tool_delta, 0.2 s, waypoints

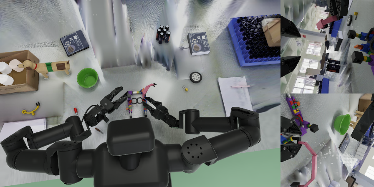R 29 1064 288, -66 41 63, 54 -34 77, 21. L -98 973 316, 67 18 72, -74 18 65, 42. Camera 1224, -1 96 30, 100 1 0

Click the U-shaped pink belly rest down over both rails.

R536496543497515484479 L501499500500500500499
